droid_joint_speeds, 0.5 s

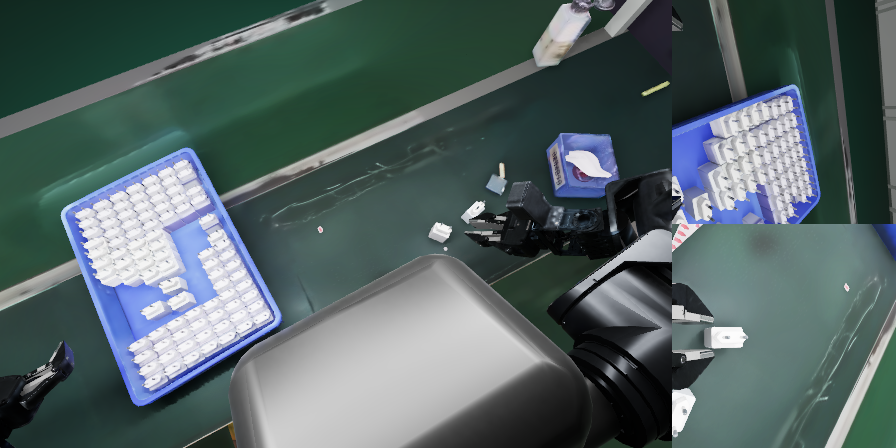R joints 24 -114 59 -128 -55 -29 -16, 198 -349 117, 51 39 -77, 62 -79 1, 21. L joints 28 25 43 -139 13 64 -49, 345 433 220, 76 -23 -61, -28 -96 1, 107. Camera 129 8 841, 28 -14 -95, -46 -89 0

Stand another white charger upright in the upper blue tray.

[0.01, 0.37, -0.39, 0.09, -0.08, 0.48, 0.08, 0.67, 0.00, 0.00, 0.00, 0.00, 0.00, 0.00, 0.00, 0.00]
